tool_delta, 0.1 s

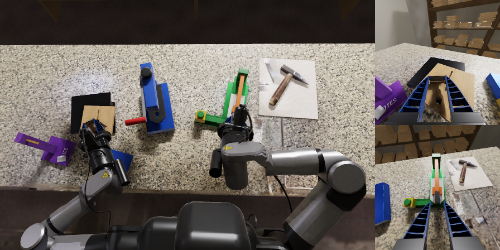R 144 900 282, 15 69 71, 98 1 -21, 31. L -435 948 288, -44 24 87, 89 0 45, 39. Camera 1083, -4 96 28, 100 4 0

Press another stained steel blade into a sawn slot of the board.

R500500500500500500501 L496500501500500500495
